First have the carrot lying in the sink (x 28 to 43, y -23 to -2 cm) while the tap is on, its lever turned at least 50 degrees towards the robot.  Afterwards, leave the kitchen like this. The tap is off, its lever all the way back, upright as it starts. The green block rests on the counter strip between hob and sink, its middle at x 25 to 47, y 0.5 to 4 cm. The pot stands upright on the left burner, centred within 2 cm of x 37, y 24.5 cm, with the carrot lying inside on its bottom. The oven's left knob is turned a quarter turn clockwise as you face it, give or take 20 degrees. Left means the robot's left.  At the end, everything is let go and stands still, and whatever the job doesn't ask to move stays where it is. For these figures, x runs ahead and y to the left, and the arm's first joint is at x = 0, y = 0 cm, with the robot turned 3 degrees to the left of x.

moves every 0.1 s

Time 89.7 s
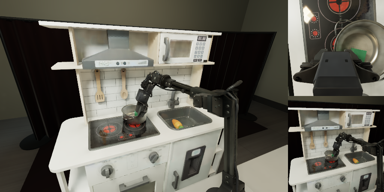C522 R500575377467594490529500404030

R493521497499500501500
R493517496
R496509498499500501470
R498504499499500501470
R498502499500500501485
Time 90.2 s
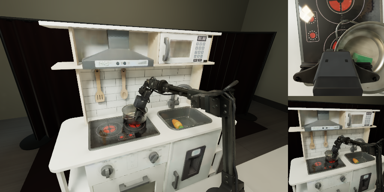C522 R498580376468594490530500404008

R499501500500501501493
R499501499500501501493
R499501499500501501493
hold
hold
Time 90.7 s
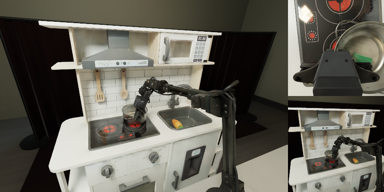C522 R498580376467594491529501404008

hold
hold
hold
hold
R504493494
R507486487500501499493
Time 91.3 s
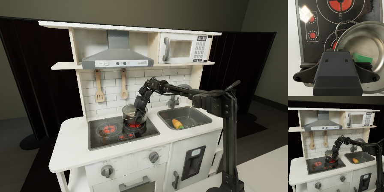C522 R499580375467594490529500404008

R501485482501505499493
R494486479502509499493
R480484471504516500493
R469484464505522500493
R458486467505523501493
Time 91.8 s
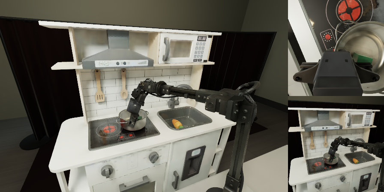C522 R491578361468595497495496400008

R450488474505523501493
R447493487504523500493
R445499497504522499493
R452505504503519498493
R460509506502515498493
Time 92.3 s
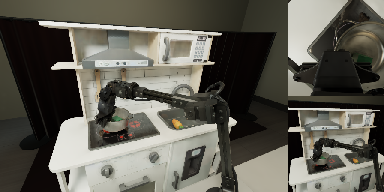C522 R467576358471594514452498412008

R473512506503510499493
R482515506503505500493
R492510504503502500493
R499512503
R501506503
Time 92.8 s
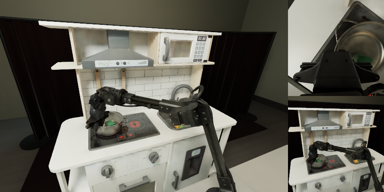C522 R461580358471594519446500416008

R501500503
R501501503501501499521
R500501503501501499521
R500502503501501499515
R501499502
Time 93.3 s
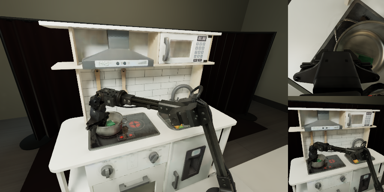C522 R461582359472594519445501416027

R500498503
R500498501
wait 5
R502484498500499501500
R504466496
R509462504497504498510
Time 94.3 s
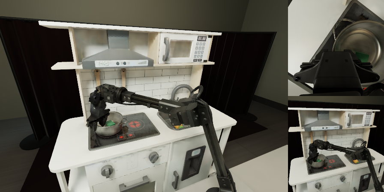C522 R462576358475595518444501417030

R515466512494509496510
R518487514492511494505
R522505518491513492500
R518519514491510492500
R513522509493507494500
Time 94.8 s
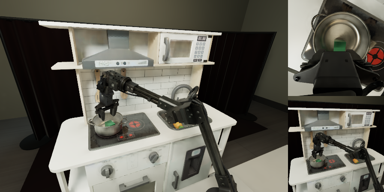C522 R471571365488599513431501427037

R507513503495504497500
R502505501497501499500
hold
hold
R500501498
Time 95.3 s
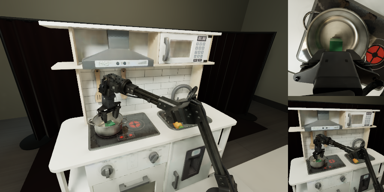C522 R472574365491599510430501429037

R500501498
hold
hold
hold
R498511501500500501500
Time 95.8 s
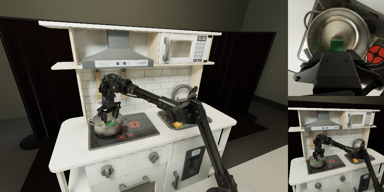C522 R472574365491599509430500429037

R496521503501500502500
R497522503
R499518502
R499510501500500500479
R500504501500500500479
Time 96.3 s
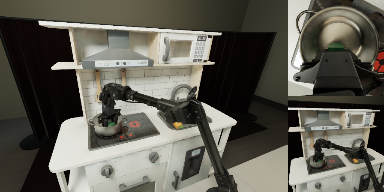C522 R471582366490599509430500429027

R500501501500500501488
R499500501500500501490
R499501501500500500490
R499501501501500500490
hold
hold
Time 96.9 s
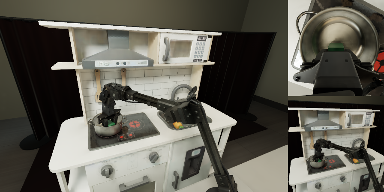C522 R471582366490599509430499429026

hold
hold
R500488502
R500475503500498500490
R502461505
R505452507
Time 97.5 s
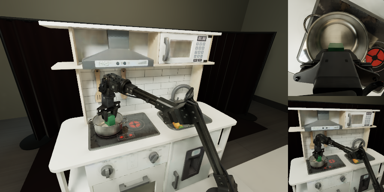C522 R472571367490599509430500428026

R521457503
R536466499500502500490
R553474496500503501490
R562478495502503504490
R566489501502504504490
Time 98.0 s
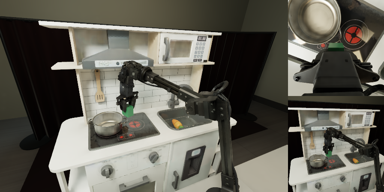C522 R493563367492599508429500429026

R565500509502504503490
R559515519502504502490
R553525526501505502490
R545532526499505501490
R539534525499505500490
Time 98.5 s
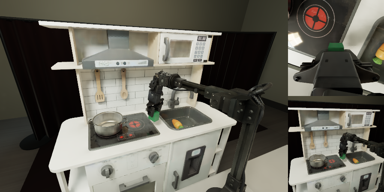C522 R518574377491599510427500432026

R527528517499504500490
R519523510
R509518504
R503514500
R500507499
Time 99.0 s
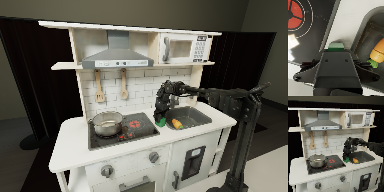C522 R524584381491599511425500434026

R499502499
R499501499500500501514
R499501499500500501513
R499500499499500500508
hold
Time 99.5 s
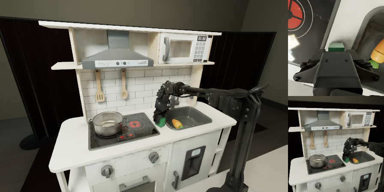C522 R524584381491599511425500434037

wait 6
R501485499501500500500
R502470500
R508465505503503501514
R514467508503505501514
R528484517503511502508
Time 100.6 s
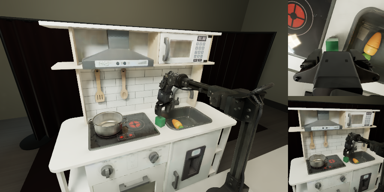C522 R528574383491599510422499437050

R540499525504517502500
R546521525503521502500
R547538523503522502500
R539542517501519501500
R531539513500516501500
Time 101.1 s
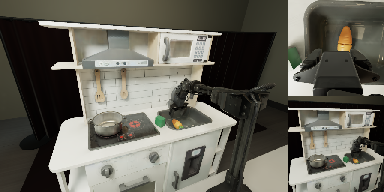C522 R545583393492598520408500461051

R518529509500510500500
R510522505500505500500
R504511503
R503504500
R502501501
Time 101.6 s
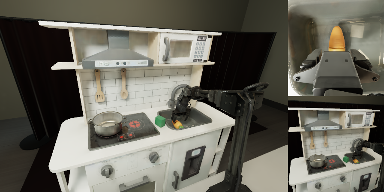C522 R550592396493597521405499470051

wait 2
R499513503
R497525505
R495527504499499500500
R494524502
R496513501500499500473
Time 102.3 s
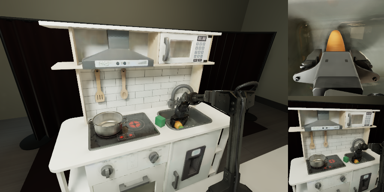C522 R550601398493597522405500470045

R498505500499499500473
R498500500500499500485
R498500500500500500489
R498501500500500500490
R498500500500499500490
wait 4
R501484500501500499490
R502467500
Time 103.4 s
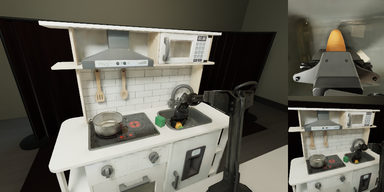C522 R549601397493598519405499470035

R494450495502498499490
R484437491504496499490
R467440486504492499490
R454449483504489499490
R443464481502486499490
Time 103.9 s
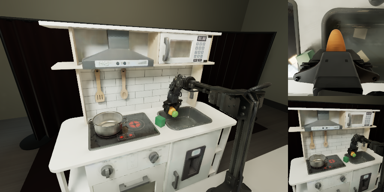C522 R534577391489598519408498460035

R437475480501484498490
R435481478501484498490
R434484478501484498490
R433489477501484498490
R433496477501485498490
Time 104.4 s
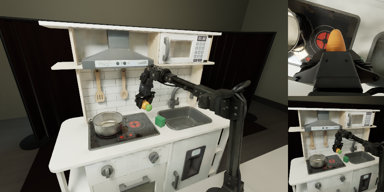C522 R502566381484597517421498438035

R433501476501484498490
R434505477501485498490
R442509479501487498490
R451511482501489497490
R467512489501493497490
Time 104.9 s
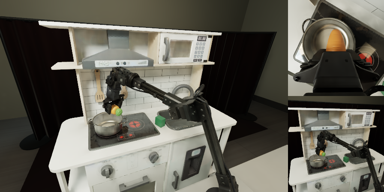C522 R472568370480597514437498422035

R478513495502496499490
R491507500
R500501503
R502497504
R502496504
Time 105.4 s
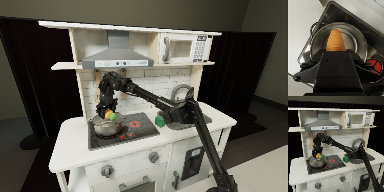C522 R468572369481597512440498420035

R502498504
R503497505
R502497503
R501499502
hold
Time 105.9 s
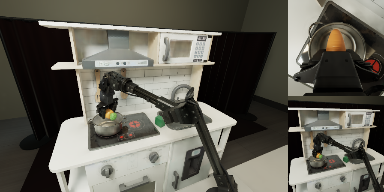C522 R469572369482597514439500421035

hold
R503509502
R506519503499501501490
R506528501
R504529500
R503524500
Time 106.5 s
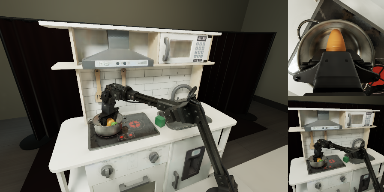C522 R469584370482597514439500421035

R502522499498501498490
R501512499
R501506499
R501503499499500500514
R501503499499500500511
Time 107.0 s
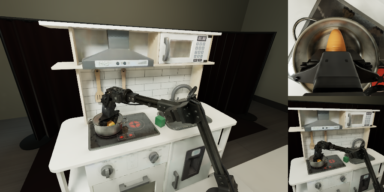C522 R469586370482597514439500421042

R502502499499500500506
R501502499
hold
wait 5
R501484499
R502468498501499502500
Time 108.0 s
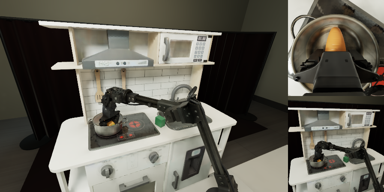C522 R470585370483598513438500421045

R502456494502497500500
R502450489503495498500
R504461478507488489485
R508475470511483480485
R506490458513476473492
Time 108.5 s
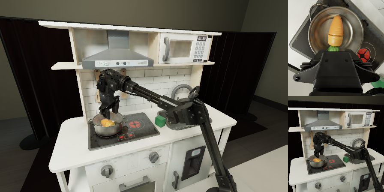C522 R475568363501597522454520413031

R506500452514472468500
R506505450515471466500
R505508451515470467500
R504510453516470468500
R504512455517470468500
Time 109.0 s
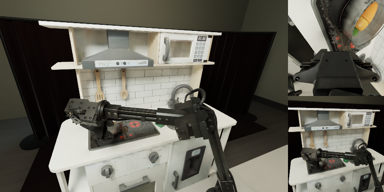C522 R479572343535574557522553418031

R502519460517468469500
R500526464518467469500
R500529469519466470500
R499530473519465471500
R499534479519466474500
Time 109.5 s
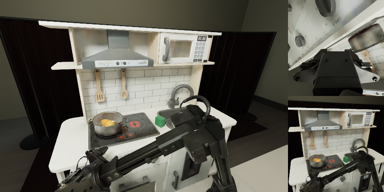C522 R480585329519532593584544467031

R498537484519465476500
R497538488519466476500
R497538490518467476500
R498534496515474480500
R499529501512480484500
